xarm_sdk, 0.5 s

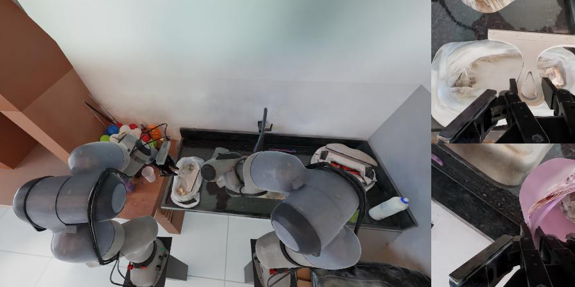R 449 -86 188, 65 -24 -72, -26 83 -50, 9. L 390 209 157, -3 -58 -82, -100 8 -2, 35. Camera -126 -64 1058, 63 4 -78, 3 -100 -3
right.set_servo_cartesian([449.0, -86.1, 187.6, -145.3, 28.2, -144.6])
right.set_gripper_position(90)
left.set_servo_cartesian([390.1, 209.0, 157.0, -178.8, -35.2, -95.3])
left.set_gripper_position(340)

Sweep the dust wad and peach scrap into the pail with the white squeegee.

right.set_servo_cartesian([453.4, -25.6, 203.3, -143.5, 27.7, -135.2])
right.set_gripper_position(0)
left.set_servo_cartesian([344.1, 270.3, 144.4, -176.6, -40.9, -88.5])
left.set_gripper_position(2)
